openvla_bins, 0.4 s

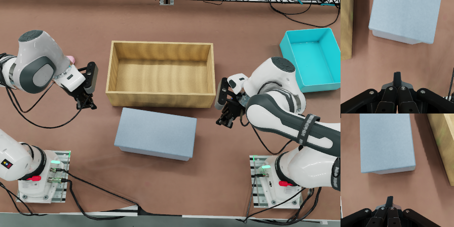R 192 34 958, -35 48 80, 25 -78 58, 0. L -305 -27 973, 26 56 79, 4 81 -58, 0. Camera 1134, 2 -36 -93

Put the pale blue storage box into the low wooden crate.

109 163 146 133 111 109 0 141 158 147 128 148 154 0
